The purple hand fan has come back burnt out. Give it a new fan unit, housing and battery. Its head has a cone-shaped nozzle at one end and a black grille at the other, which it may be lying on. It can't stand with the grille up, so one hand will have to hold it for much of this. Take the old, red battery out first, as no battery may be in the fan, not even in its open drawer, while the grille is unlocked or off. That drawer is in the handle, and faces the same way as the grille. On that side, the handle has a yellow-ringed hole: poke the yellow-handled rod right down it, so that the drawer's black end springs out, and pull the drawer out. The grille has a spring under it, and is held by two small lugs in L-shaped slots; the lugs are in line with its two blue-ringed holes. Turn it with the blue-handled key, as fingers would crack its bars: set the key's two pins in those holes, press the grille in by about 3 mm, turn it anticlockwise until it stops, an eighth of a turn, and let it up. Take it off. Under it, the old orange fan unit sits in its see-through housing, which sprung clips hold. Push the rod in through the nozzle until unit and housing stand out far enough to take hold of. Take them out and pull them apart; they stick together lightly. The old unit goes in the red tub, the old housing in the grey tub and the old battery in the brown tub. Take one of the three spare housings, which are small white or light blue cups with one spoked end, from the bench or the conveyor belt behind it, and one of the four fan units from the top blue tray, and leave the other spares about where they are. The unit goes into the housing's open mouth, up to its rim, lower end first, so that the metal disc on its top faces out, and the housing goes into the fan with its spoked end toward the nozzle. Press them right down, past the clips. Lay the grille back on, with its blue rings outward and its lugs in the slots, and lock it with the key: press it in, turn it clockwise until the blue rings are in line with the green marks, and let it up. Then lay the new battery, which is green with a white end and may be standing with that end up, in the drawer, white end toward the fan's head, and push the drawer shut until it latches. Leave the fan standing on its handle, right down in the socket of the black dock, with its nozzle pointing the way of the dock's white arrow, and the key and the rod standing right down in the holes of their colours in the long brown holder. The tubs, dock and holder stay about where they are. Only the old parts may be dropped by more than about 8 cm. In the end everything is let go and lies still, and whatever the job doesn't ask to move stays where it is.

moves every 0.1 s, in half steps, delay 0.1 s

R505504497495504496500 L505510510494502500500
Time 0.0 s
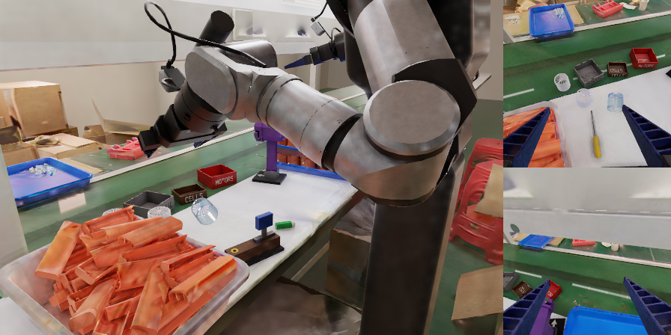C520 R530522559409527533534502594104e641534506 L457555423451557566579498561104e537529335

R510510493490506491500 L509522519487504500500
R522516483480512482500 L522546546479508502500
R533524478470520475500 L531568565468512501500
R539528472465522469494 L543584575478516498495
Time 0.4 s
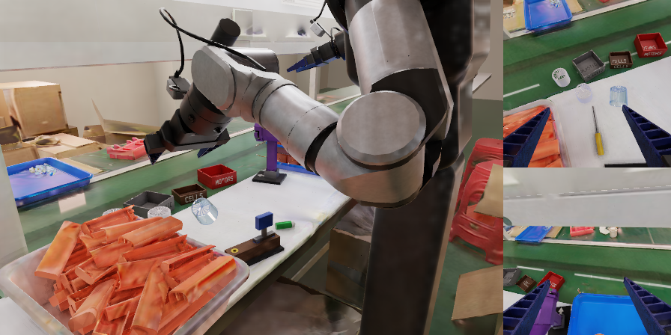C520 R534526557415540535542510590104e640531510 L459562427452565559581508558104e534532339

R542532471462524466494 L541592568488516499495
R542532469458526465494 L540610547503514497487
R543534467458524465500 L539612538518514495489
R544536469458524465495e485422564 L535610516521510492485
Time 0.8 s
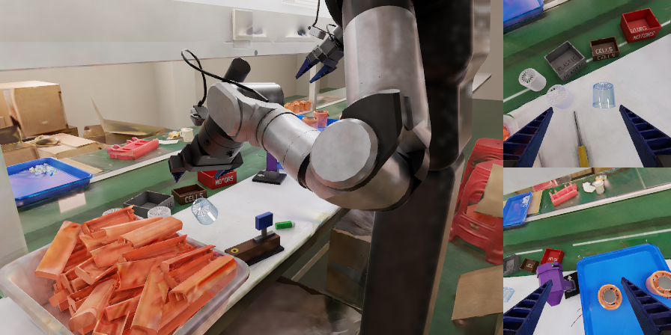C520 R544534550436569532562523575097e636522523 L467580441459566562587509548093e533538346

R544538469459526463500e491416558 L530596513519508493490
R548538472459526461495 L519568506511504497494
R546538470457526462500 L513544500505502497500
R546538470456528464495e485446529 L506518500
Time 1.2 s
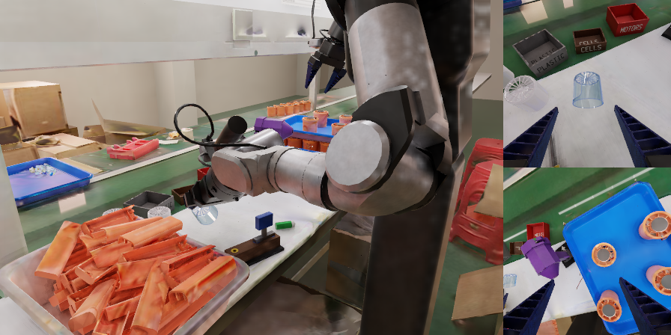C520 R553542543462591517581524553091e632509533 L472596444464560572590501544081e537538345

R546538470456528464500e493442525 L501508498
R548538472457528462495
R548538470457528462500
R542534471459524467495e485482510
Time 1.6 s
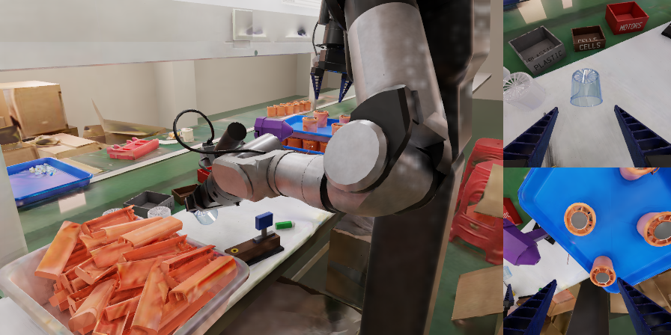C520 R563550536488599491595514529085e629501538 L472598444464560572590500544081e536538344

R539532472461522470500e489478509
R530522484475518478500
R519514491486512485500
R507506496493504494500
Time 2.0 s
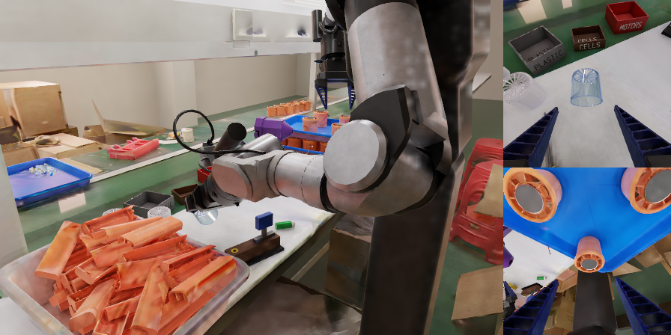C520 R570555531503595469599502514081e627499539 L472598444465560572590500544081e536537344

R501502498e499484504
R501500498e501484504
hold
hold
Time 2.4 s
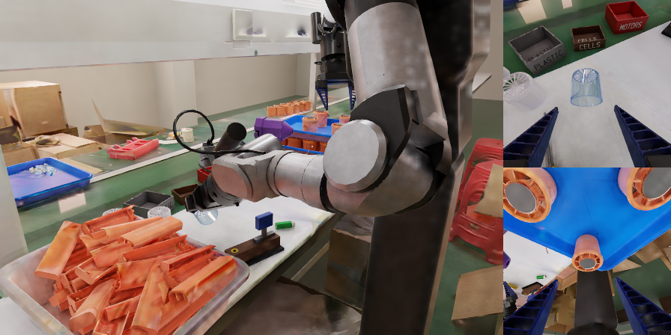C520 R570555531504594467599500513081e627498539 L472598444465560572590500544081e537538345

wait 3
R501512496 L501516502500498500500
R502524494 L501534504500496500500
R502542486 L498534514
R503554482e511488499 L489526522
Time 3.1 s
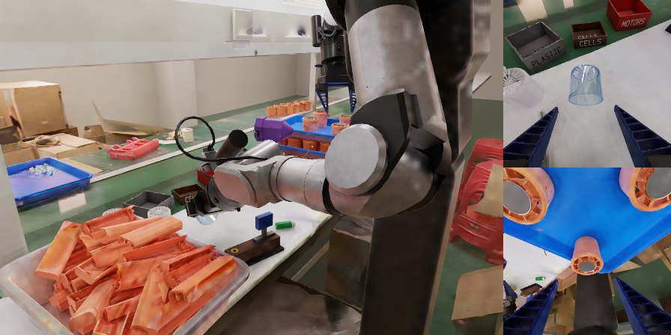C520 R570560530504595468599500513081e627498539 L472603445464560571589500546081e537539347

R505546483e510476503 L486518525
R507532490 L489518522
R502516492499500498460 L492514519
R501508496499500498460 L493512517
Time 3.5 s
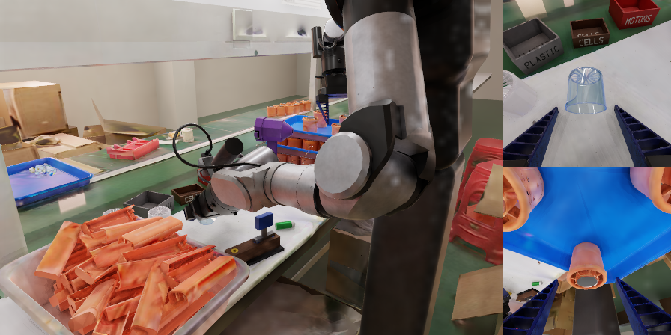C520 R571567527504594467599500513074e629497539 L470606449463560571589500546081e535542351

R500502500500502500460e501478504 L495508509500500500460
R500502500500502500460e503472505 L498504506500500500460
R502502501500500500460 L499502502500500500460
R500502500500500500460 L499500502500500500460
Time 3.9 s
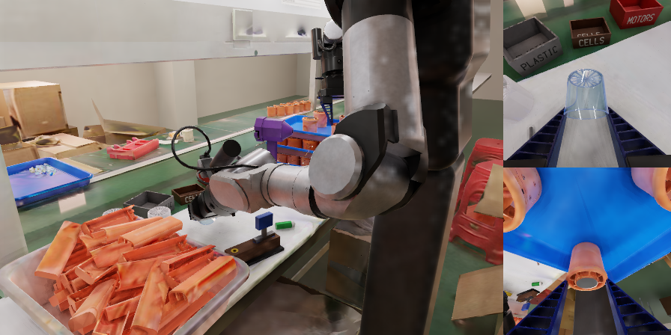C520 R571567527504594467599500513053e629495540 L469607450463560571589500545055e534543353

L500500500500500500460
L502500501500500500460
hold
L500486500
L500472500
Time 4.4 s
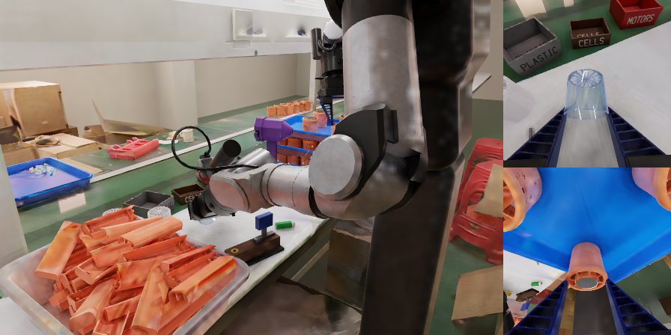C520 R571567527504594467599500513053e629495539 L469607450464560571589500545055e534543353

L500452506496506505490
L501442511491514510490
L503456524478532525490
L506476535467546536490
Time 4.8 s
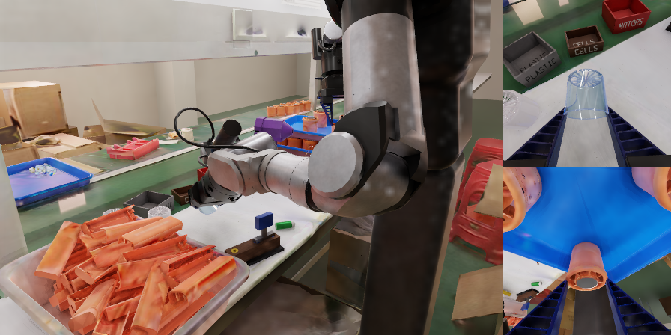C520 R571567527504594467599500513053e629495540 L470599452466563570593509537055e532542352

L514488544461556541490
L514490546461560543490
L514490544461560543490
L514492544459558542490
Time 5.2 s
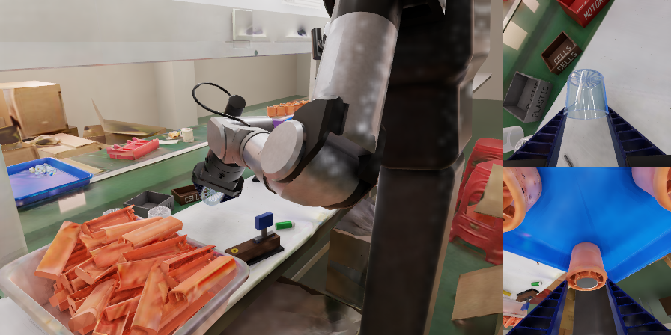C520 R571567527504594467599500513053e629495540 L473598460474574561589544486055e516540359

L514492544459558542490
L512492545459560542490
L509494540459558542490
L509494542459558542490
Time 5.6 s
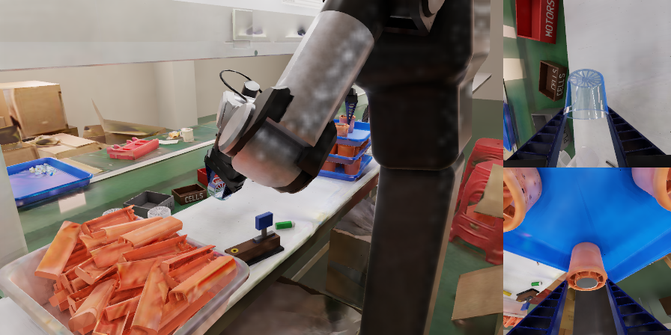C520 R571567527504594467599500513053e629495540 L475597467473583550561554443055e504538369

L512496543459558542490
L512494543458558544490e438456590
L513494541459558542490e443446596
L505494541458560544490
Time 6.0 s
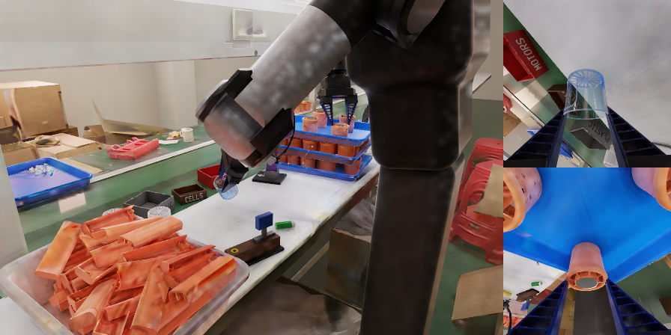C520 R571567527504594467599500513053e629495540 L478596475465586537514543411055e493531387

L509498540459556542490
L510498538461554541490
L502500530469544535490e480416605
L499506525476534526490e498434585
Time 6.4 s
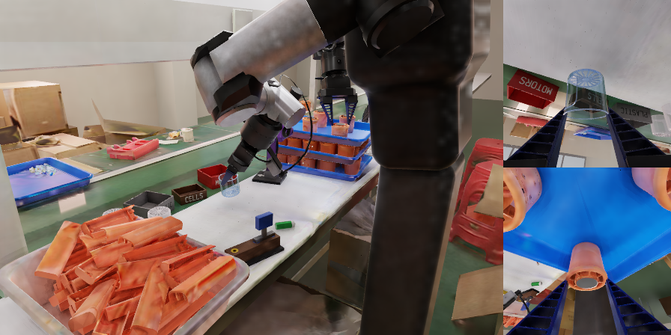C520 R571567527504594467599500513053e629495540 L480596483454584528468514406055e487519407

L498516514487518515490
L498522508493508508490
L498526499e508490523
L502524501e505482524
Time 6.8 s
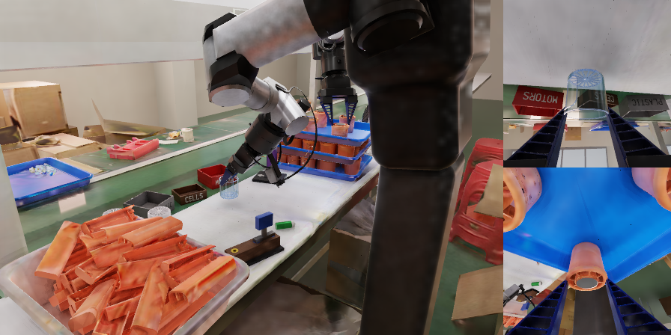C520 R571567527504594467599500513053e629495540 L481600485449582526456502410055e487513417

L496512501502500501526
L498508499502500501526
L498502499500498500522e500486513
L498502499500498500506e500484513
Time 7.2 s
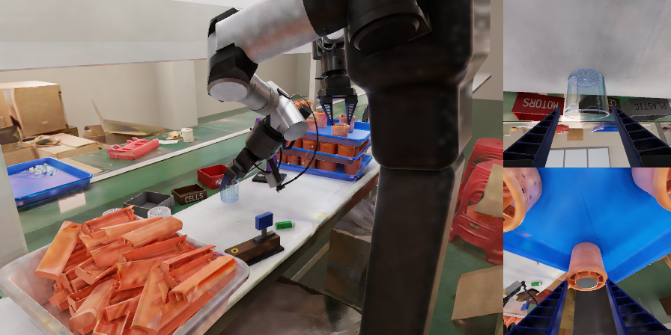C520 R571567527504594467599500513053e629495540 L480603485449582527455501411076e488511420

L501498504
hold
hold
hold
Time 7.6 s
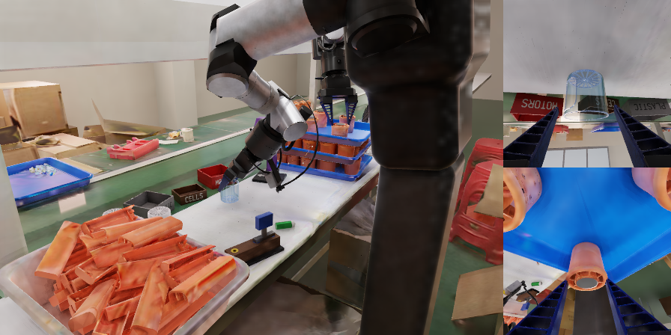C520 R571567527504594467599500513053e629495540 L480603485448581527455501411080e488509422

hold
L507490498
L512480495
L524462488503498497500
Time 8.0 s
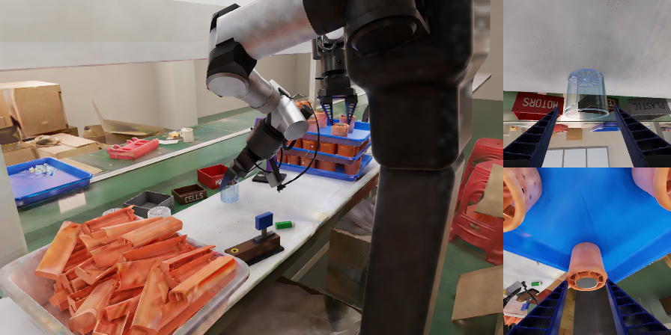C520 R571567527504594467599500513053e629495540 L481601485448581527455501410080e488508422

L532446482506494493500e484456504
L535448487516484482500e478456491
L531454492522476473500
L527466493532462461500
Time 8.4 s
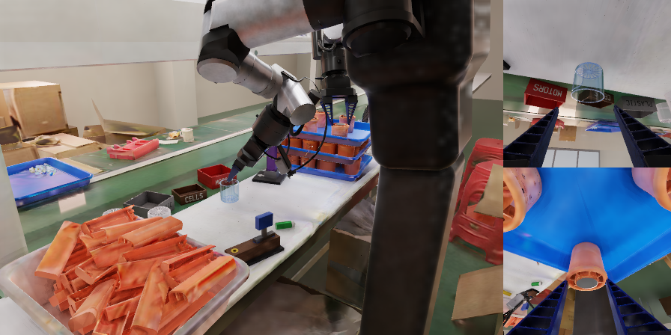C520 R571567527504594467599500513053e629495540 L487592482453583529464512407080e484502419

L528474496540456455500
L524478497541454452500
L526478497541454452500
L523476498543452452500
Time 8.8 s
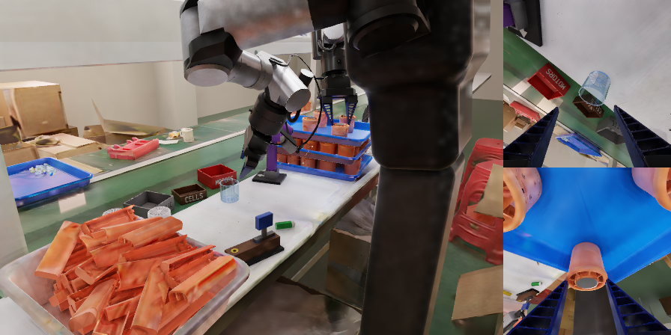C520 R571567527504594467599500513053e629495540 L492586482470586541504544410080e479503406

L526478495543452452500e499542410
L524476495541452452500e508546409
L524476495542452450500
L523476498542454450500
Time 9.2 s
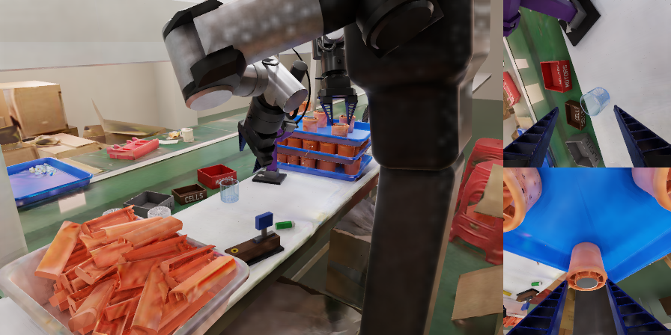C520 R571567527504594467599500513053e629495540 L497581482481579559551559437080e479511388

L524480497540456449500
L523480500536458448500
L522482504533460445500
L522484511530462440500
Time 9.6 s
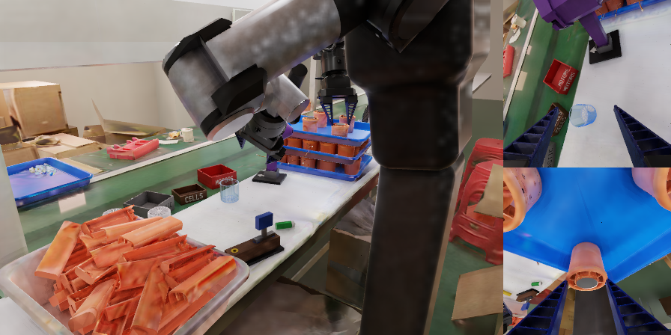C520 R571567527504594467599500513053e629495540 L502576483488564576589541480080e486520372

L521486512526466439500e549544454
L522488519523470436500e545540467
L519492522520470431500
L515494527519476428500
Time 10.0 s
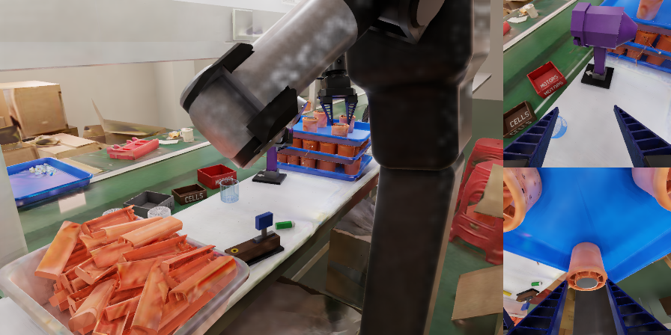C520 R571567527504594467599500513053e629495540 L507573487496555584600502503080e493527366

L518496532517480426500
L515498536517484426500
L517498536517486426500
L515502536515486425505
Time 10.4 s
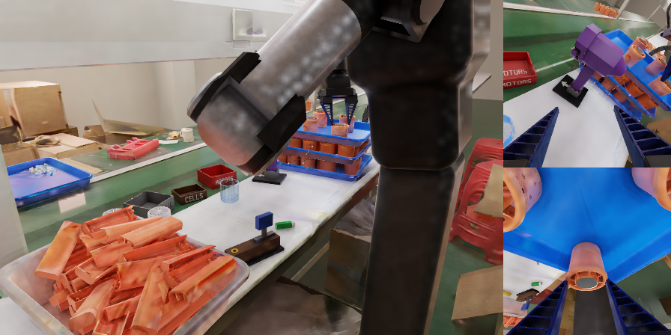C520 R571567527504594467599500513053e629495540 L511571494512540591585448512080e494528367

L518502539516488423505
L516504538515490425500
L513506535515490427500
L516508532515490434500
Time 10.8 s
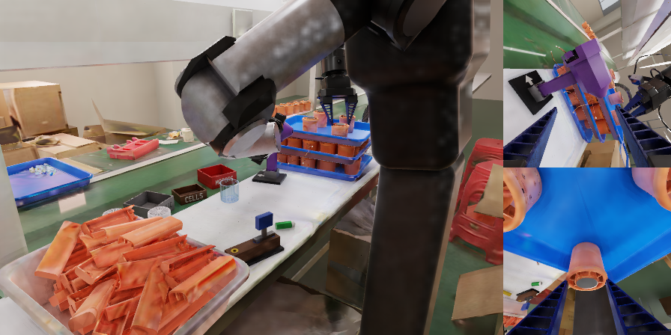C520 R571567527504594467599500513053e629495540 L515569502520518596540409508084e488525377

L521508529513492439500
L511506520508494459500e515520540
L505504512505496476500
L500502506503498488500
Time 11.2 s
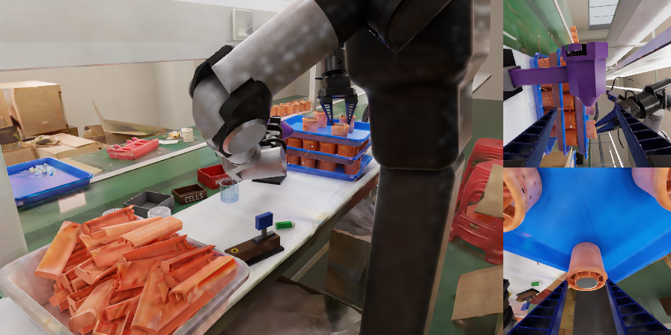C520 R571567527504594467599500513053e629495540 L518570507519502598503400501084e489528388

hold
hold
hold
hold
